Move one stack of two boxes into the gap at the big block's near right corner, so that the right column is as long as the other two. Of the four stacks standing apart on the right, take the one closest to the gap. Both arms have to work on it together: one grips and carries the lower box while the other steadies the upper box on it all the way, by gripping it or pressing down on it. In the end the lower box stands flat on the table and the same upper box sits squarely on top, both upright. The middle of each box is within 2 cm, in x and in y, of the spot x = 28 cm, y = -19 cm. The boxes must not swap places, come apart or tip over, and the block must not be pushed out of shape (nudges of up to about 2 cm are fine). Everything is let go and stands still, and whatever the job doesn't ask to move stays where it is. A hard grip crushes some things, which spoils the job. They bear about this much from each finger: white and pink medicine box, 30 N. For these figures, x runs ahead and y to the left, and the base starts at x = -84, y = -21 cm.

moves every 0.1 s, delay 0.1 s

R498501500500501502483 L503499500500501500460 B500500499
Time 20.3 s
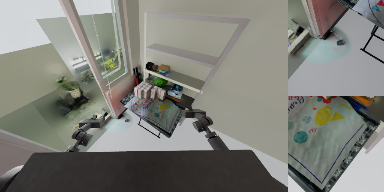C546 R598671375500568573600497503082e604633258 L400683360497567575600501503082e398636242 E500547

R499501499500502503483 L504500499500501501460
R496502499500505506493 L511499500500502500460
R492502499500508510500e506499499 L517498501500504500460
R486504499500510514500e502500498 L523494503501505501471
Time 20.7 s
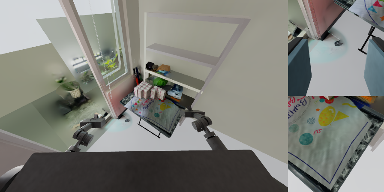C546 R595672375498568573600507496067e602634259 L404681361500566575600500500027e399636243 E500547

R485505499500511515500 L528493503501505500489
R481506498499514520500 L534492503501507499500
R477506498499516523500 L538491504502508500500
R474507499498518525500 L543490505502508500500
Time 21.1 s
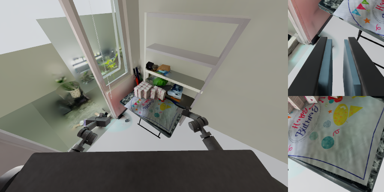C546 R587673375494568573591534476067e596634258 L418677363507565576600499491006e402637245 E500547

R472508499498519527500 L546489505501509500500
R470508499497520529500e479498498 L549487505502510500500
R468508498495520531500e482498499 L551487506502510500500
R470508499495521530500 L553487506502510499500e506498518
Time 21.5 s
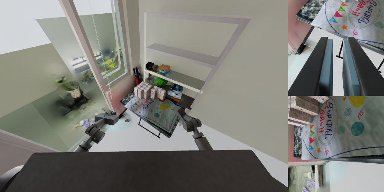C546 R573677374486567573556566450067e583633257 L439671366519562576597499477006e408636250 E500547

R469509499494522531500 L553486507503510499500e504497521
R467509499493522532500e479495501 L554486506502511500500
R468509499491522531500e490497501 L553486506502510500500
R469509499491520530500 L554486507503510500500
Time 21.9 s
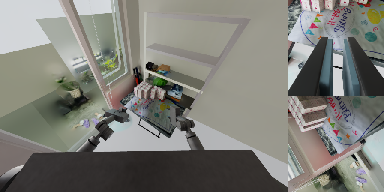C546 R556681373476566571491571430067e572631258 L465664369533559574592498461006e413634260 E500547

R471508499491520529500 L552487506502510500500e506491528
R472508499490520527500 L549487506502510499500e503490530
R474509499490519526500 L546488506503510500500
R477508499490516523500 L541491506502508500500
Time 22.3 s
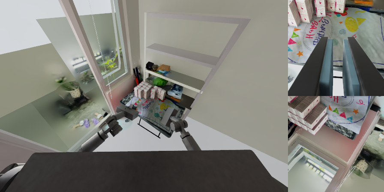C546 R543684373470565570446549431067e570630260 L485658372543556571586499449006e417631270 E500547

R479508499490515521500 L540490505501507500500
R482506500492514518500 L534492504501506500500e504486526
R484506499492512516500 L531492504502506500500e500486526
R488505499494509513500 L523495504502505501500
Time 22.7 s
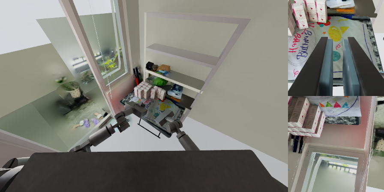C546 R532687373464565567420516442067e570629262 L503653374552553567580499440006e422625279 E500547

R491504500495508510500 L519497503501504501500
R495504500496505506500 L513498501501503501500
R499503500498503503500 L507500501
R502502500 L502502500e497497506
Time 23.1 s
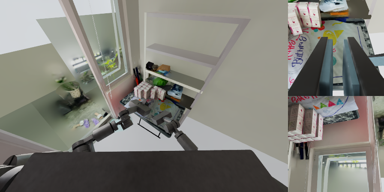C546 R527688373462564566413500450067e570628264 L510651375555553565576500436006e425622284 E500547

R503502500e508502500 L499502500e494498505
R504501500e508502500 L498503501
R505502499 L499503500
R504502500 L498503499
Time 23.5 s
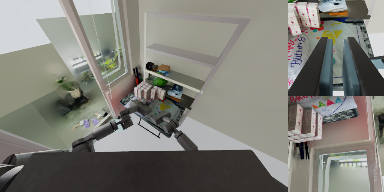C546 R526687373461564566413499451067e571628265 L511650375555553565576500435006e424621286 E500547

R504501500 L498503499
R502501500 L499502500
hold
hold
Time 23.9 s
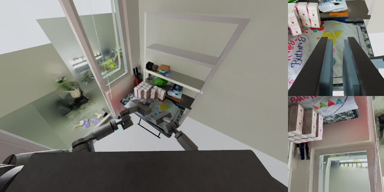C546 R527687373462564567413499451067e571629264 L511650375555553565576500435006e424622286 E500547

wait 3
R501507500e501508499 L500507500e499507501
R501514500e501515499 L500514500e499514501
R500518500e501518499 L500518500e499517500
R500518499e500517499 L500518500e500517500
R500518499e500518499 L500517500e500517500
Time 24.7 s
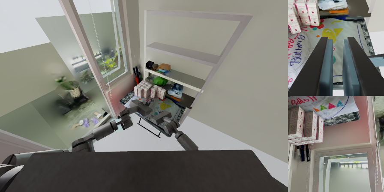C546 R527688373462564566413500451067e572629264 L511651375555553565576500435006e424621286 E500547

R499518500e500518500 L500517500e500518500
R500518500e500518500 L500518500e500518500
R500517500e500518500 L500518500e500517500
R500518500e500517500 L500518500e500517500
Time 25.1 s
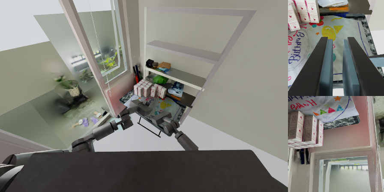C546 R527688373462564566413499451067e572628264 L511651375555553565576500435006e424621286 E500547

R500518500e500518500 L500517500e500517500
R500517500e500518500 L500517500e500518500
R500518500e500518500 L500518500e500518500
R500518500e500518500 L500518500e500518500
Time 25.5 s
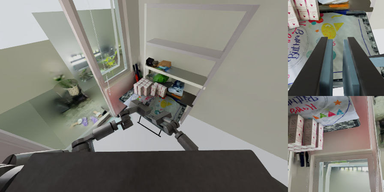C546 R527688373462564566413500451067e572628264 L511651375555553565576501435006e424621286 E500547

R500518500e500518500 L500518500e500517500
R500518500e500517500 L500518500e500517500
R500517500e500518500 L500517500e500517500
R500517500e500518500 L500517500e500518500
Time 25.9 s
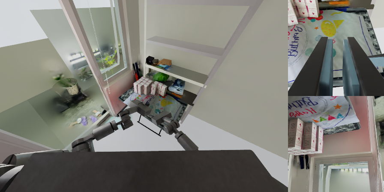C546 R527688373462564567413499451067e572628264 L511651375555553565576500435006e424621286 E500547

R500518500e500518500 L500518500e500518500
R499518500e500518500 L500518501e500517500
R499518500e500518500 L500518500e500517500
R500518500e500518500 L500517500e500518500
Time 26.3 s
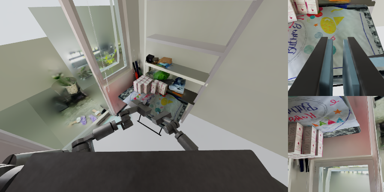C546 R527688373462564567413499451067e572628264 L511651375555553565576501435006e424621286 E500547

R501518500e500518500 L500517500e500517500
R500518500e500518500 L500518500e500517500
R500517500e500518500 L501518500e500517500
R500518500e500518500 L500517500e500518500
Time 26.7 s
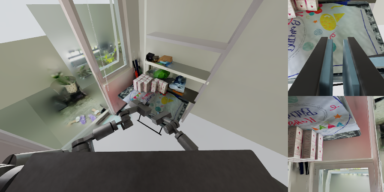C546 R527688373462564567413499451067e572628264 L511651375555553565576500435006e424621286 E500547

R500518500e500518500 L500517500e500518500
R500518500e500518500 L500517500e500517500
R500518500e500517500 L500518500e500518500
R500518500e500518500 L500518500e500517500
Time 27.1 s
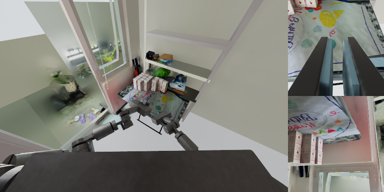C546 R527688373462564567413499451067e572628264 L511651375555553565576500435006e424621286 E500547

R500518500e500518500 L500518500e500518500
R500517500e500518499 L500518500e500518500
R500517500e500518500 L500517500e500517500
R500518500e500517500 L500517501e500517500
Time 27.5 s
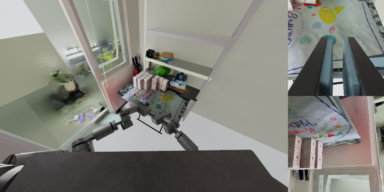C546 R527688373462564566413499451067e572628264 L511651375555553565576500435006e424621286 E500547

R500518500e500518500 L500518501e500517500
R500518500e500518500 L500518500e500518500
R500518500e500518500 L500517500e500518500
R500518500e500518500 L500517500e500517500
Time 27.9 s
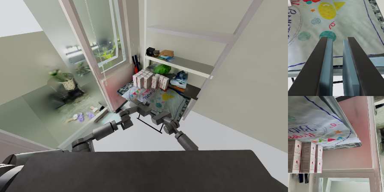C546 R527688373462564567413499451067e572628264 L511651375555553565576501435006e424621286 E500547

R500517500e500517500 L500518500e500518500
R500517500e500518500 L500518500e500518500
R500518500e500518500 L500518500e500518500
R500518500e500517500 L500518500e500517500
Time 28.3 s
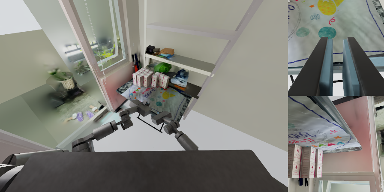C546 R527688373462564566413499451067e572628264 L511651375555553565576501435006e424621286 E500547

R500518500e500517500 L500518500e500517500
R500518500e500518500 L500517500e500518500
R500518500e500518499 L500517500e500518500
R499518500e500518500 L500517500e500518500
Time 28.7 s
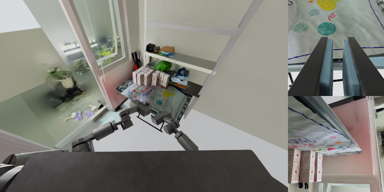C546 R527688373462564567413499451067e572628264 L511651375555553565576501435006e424621286 E500547

R499517500e500518500 L500517500e500517500
R500518500e500518499 L500518500e500517500
R500512500e500512499 L500512500e500511500
R500506500e500506499 L500506500e500505500
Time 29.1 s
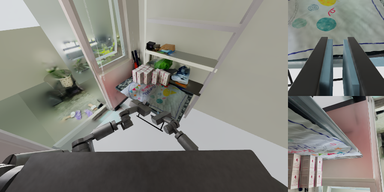C546 R527688373462564567413499451067e572628264 L511651375555553565576501435006e424621286 E500547

R500503500e500504499 L500503500e500503500
R500503500e500505499 L500503500e500504500
R500503500e500506499 L500503500e500505501
R500503500e500504499 L501503500e500504500
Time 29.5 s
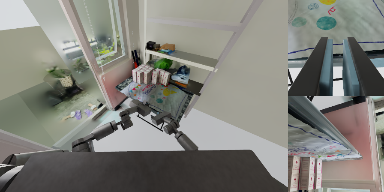C546 R527688372462564566413499451067e572628264 L511651375555553565576501435006e424621286 E500547

R500502500e500503499 L500502500e500503500
R500503500e500504499 L500503500e500504500
R500503500e500505499 L500503500e500505501
R500503500e499506499 L500503500e499506501
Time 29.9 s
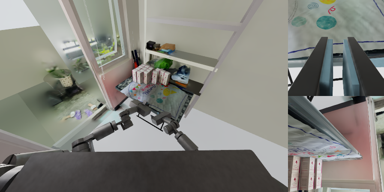C546 R527688372462564566413499451067e572628264 L511651375555553565576501435006e424621286 E500547

R500503500e500505499 L500503501e500504500
R500503500e500504499 L500502500e500503500
R500503500e500505499 L500503500e499504501
R499503500e500506499 L500503500e499505501
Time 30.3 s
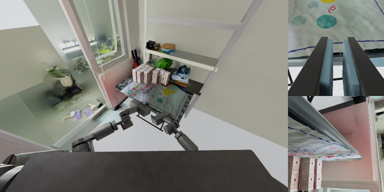C546 R527688373462564566413500451067e572628264 L511651375555553565576501435006e424621286 E500547

R500503500e500504499 L500503500e500504500
R500503500e500503499 L500503500e500503500
R500503500e500504499 L500503500e500504500
Re500504499 Le500504500
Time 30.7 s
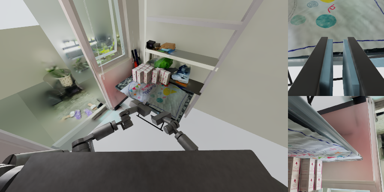C546 R527689373462564566413499450067e572628264 L511651375555553565576501435006e424621286 E500547

Re500504499 Le499504501
Re499504499 Le499504501
Re499504499 Le500504501
Re500504499 Le500504501
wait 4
B504503497
B507506495
B511510493
B514512492
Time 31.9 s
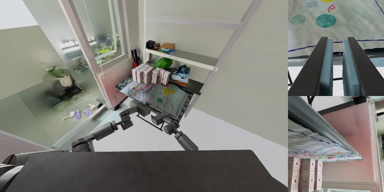C546 R527689373462564567413500451067e572628265 L511652375555553565576501435006e424621286 E500547

B515513492
B515513492
B515513492
B515513491
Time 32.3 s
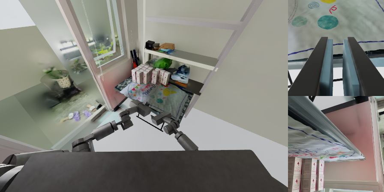C546 R527689373462564567413500451067e572628264 L511652375555553565576501435006e424621286 E500547

B515513491
B515513491
B514512491
B514512491
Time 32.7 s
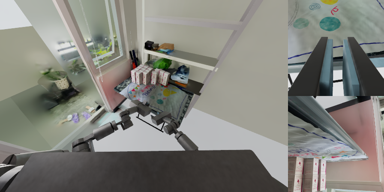C546 R527689373462564567413500451067e572628264 L511652375555553565576501435006e424621286 E500547

B514512492
B515513491
B515513491
B515513491
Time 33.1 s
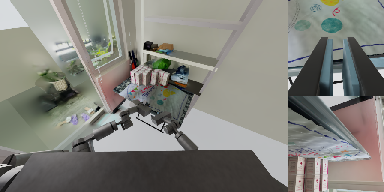C546 R527689373462564567413500451067e572628264 L511652375555553565576501435006e424621286 E500547

B515513491
B515513492
B515513492
B515513492
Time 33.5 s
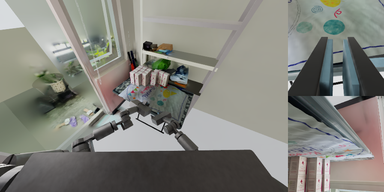C546 R527689373462564567413500451067e572628264 L511652375555553565576501435006e424621286 E500547

B515513491
B514512491
B514512491
B514512491
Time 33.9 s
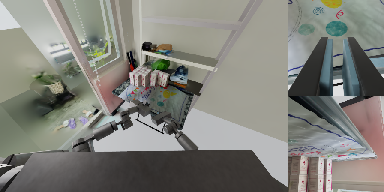C546 R527689373462564567413500451067e572628265 L511652375555553565576501435006e424621286 E500547

B515513492
B515513492
B515513492
B515513491
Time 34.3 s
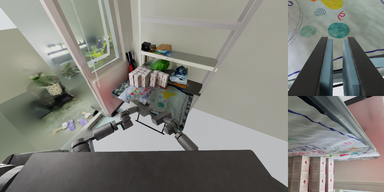C546 R527689373462564567413500451067e572628264 L511652375555553565576501435006e424621286 E500547

B515513491
B515513491
B515513491
B515513492
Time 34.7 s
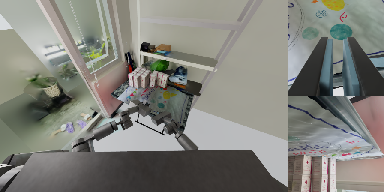C546 R527689373462564567413500451067e572628264 L511652375555553565576501435006e424621286 E500547

B514513492
B514513491
B514513491
B515513491
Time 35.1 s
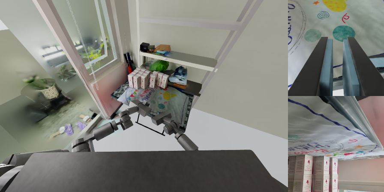C546 R527689373462564567413500451067e572628265 L511652375555553565576501435006e424621286 E500547

B515512491
B515513492
B515513492
B515513491
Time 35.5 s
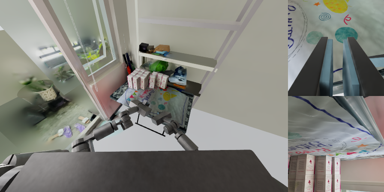C546 R527689373462564567413500451067e572628264 L511652375555553565576501435006e424621286 E500547

B515513491
B515513491
B514513491
B514513492
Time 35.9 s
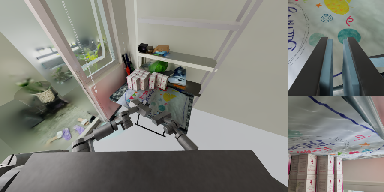C546 R527689373462564567413500451067e572628264 L511652375555553565576501435006e424621286 E500547

B514513492
B515512491
B515513491
B515513491
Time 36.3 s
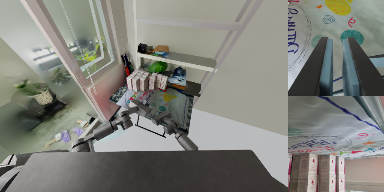C546 R527689373462564567413500451067e572628264 L511652375555553565576501435006e424621286 E500547

B515513491
B514513492
B514513492
B514513491
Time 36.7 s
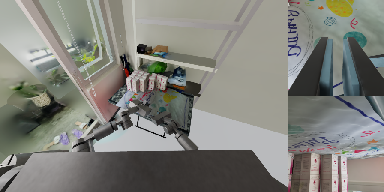C546 R527689373462564567413500451067e572628264 L511652375555553565576501435006e424621286 E500547

B515513491
B515513491
B515513491
B515513492
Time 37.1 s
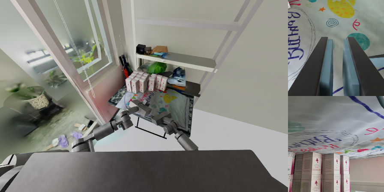C546 R527689373462564567413500451067e572628264 L511652375555553565576501435006e424621286 E500547

B515513492
B514513492
B514513491
B514513491
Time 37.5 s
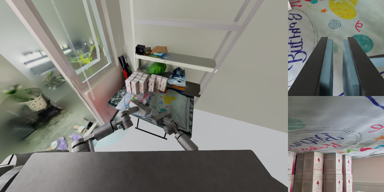C546 R527689373462564567413500451067e572628265 L511652375555553565576501435006e424621286 E500547

B515513491
B515513491
B515513491
B515513492
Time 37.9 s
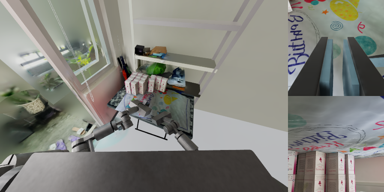C546 R527689373462564567413500451067e572628264 L511652375555553565576501435006e424621286 E500547

B514513492
B514513492
B514513491
B515513491
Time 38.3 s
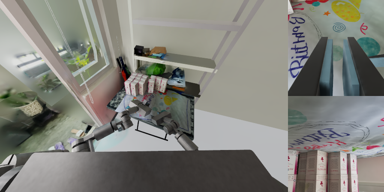C546 R527689373462564567413500451067e572628265 L511652375555553565576501435006e424621286 E500547

B515513491
B515513491
B515513492
B514513492
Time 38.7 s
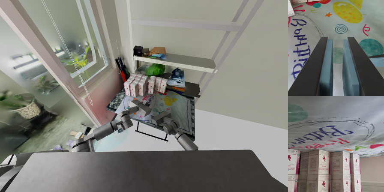C546 R527689373462564567413500451067e572628264 L511652375555553565576501435006e424621286 E500547

B514513492
B514513491
B515513491
B515513491
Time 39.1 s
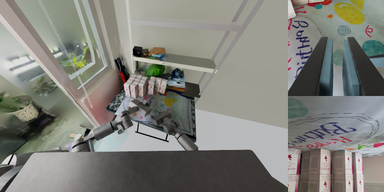C546 R527689373462564567413500451066e572628265 L511652375555553565576501435006e424621286 E500547

B515513491
B515513491
B514513492
B514513491
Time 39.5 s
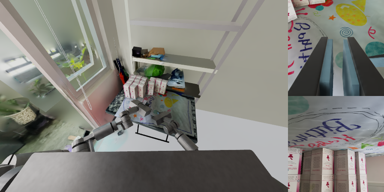C546 R527689373462564567413500451066e572628264 L511652375555553565576501435006e424621286 E500547

B514513491
B514513491
B515513492
B515513492
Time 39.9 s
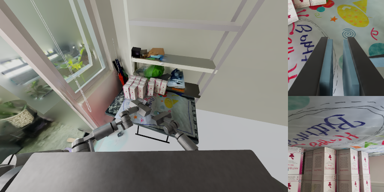C546 R527689373462564567413500451066e572628265 L511652375555553565576501435006e424621286 E500547

B515513491
B515513491
B514513491
B514513491
